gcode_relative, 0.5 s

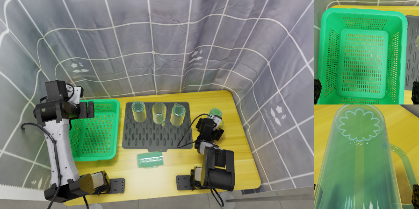R 296 -359 39, 64 -50 -58, -59 -80 4, 94. L 280 282 301, 46 1 -89, 2 -100 0, 94. Camera -92 -31 992, 49 -2 -87, -4 -100 0

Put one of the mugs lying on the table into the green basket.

T1 G91 G1 X4.1 Y-3.1 Z-6.7 A0.1 B-0.1 C0.1 S94.0
